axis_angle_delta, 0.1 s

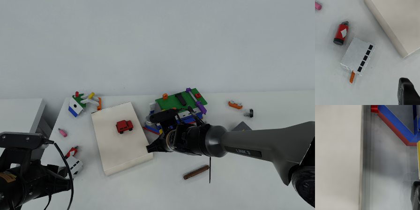R 388 24 36, 51 21 -84, 37 -93 0, 0. L 227 264 176, 61 -9 -79, -14 -99 1, 14. Camera 37 36 585, 68 1 -73, -1 -100 -3

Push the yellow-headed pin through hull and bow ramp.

right position: 0.8 -0.3 0.2; rotation: -0.39 -0.02 -0.92 1.0
left position: 0.0 0.0 0.0; rotation: -0.94 -0.10 0.31 0.1; gripper: 1.5
